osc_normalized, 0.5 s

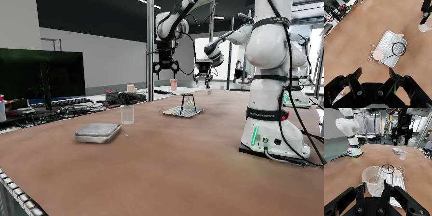R 474 74 193, -27 83 -49, 95 32 2, 53. L 556 369 231, 9 -22 -97, -80 -59 6, 88. Camera -121 1322 310, 58 -78 -21, -80 -60 0

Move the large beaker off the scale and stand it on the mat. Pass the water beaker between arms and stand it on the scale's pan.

[-0.023, 0.377, 0.044, 0.002, 0.004, -0.064, 0.69, -0.299, -0.674, 0.265, -0.155, -0.122, -0.433, -1.00]
